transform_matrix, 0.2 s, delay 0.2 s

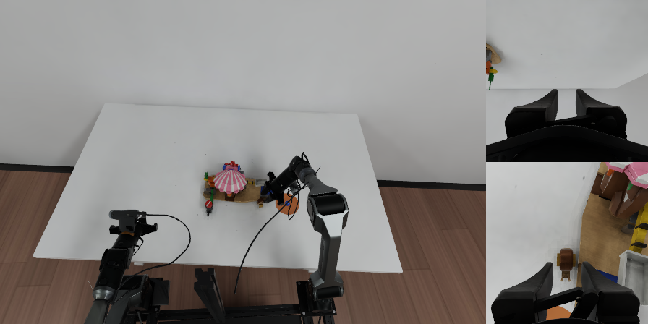R 358 -138 63, -11 48 -87, 97 25 2, 31. L 216 314 175, 80 7 -59, -7 100 2, 20. Camera -156 -22 1053, 57 -2 -82, 1 -100 3
right matrix: -0.225 0.968 -0.111 0.358 0.840 0.250 0.482 -0.138 0.494 0.015 -0.869 0.063; gripper: 0.031
left matrix: -0.590 -0.073 0.804 0.216 -0.023 0.997 0.073 0.314 -0.807 0.024 -0.590 0.175; gripper: 0.020

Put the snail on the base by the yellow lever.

right matrix: -0.210 0.970 -0.124 0.358 0.840 0.243 0.485 -0.135 0.501 -0.002 -0.866 0.057; gripper: 0.032
left matrix: -0.589 -0.073 0.805 0.216 -0.023 0.997 0.073 0.314 -0.808 0.024 -0.589 0.175; gripper: 0.021
